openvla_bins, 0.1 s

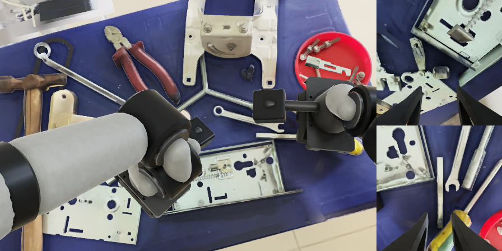R 181 7 631, -15 26 95, 6 -96 27, 27. L -62 102 626, -12 41 91, 69 69 -22, 39. Camera 674, -6 -27 -96

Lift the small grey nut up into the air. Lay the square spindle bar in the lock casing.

129 128 128 128 128 128 79 128 128 128 128 128 128 114
